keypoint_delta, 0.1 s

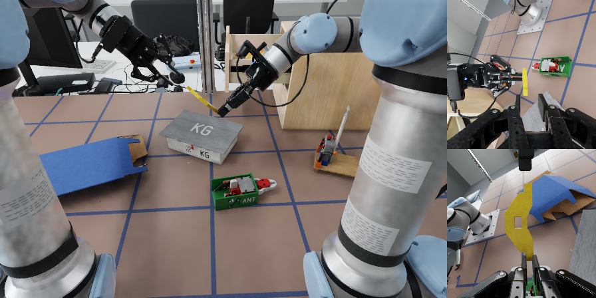R -5 396 620, -73 60 -33, -6 42 90, 11. L -135 307 650, 76 61 -23, -65 67 -36, 30. Camera 644, 0 65 76, 100 1 0

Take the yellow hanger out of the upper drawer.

R500500500499505510501496489 L517511497497503496503497499
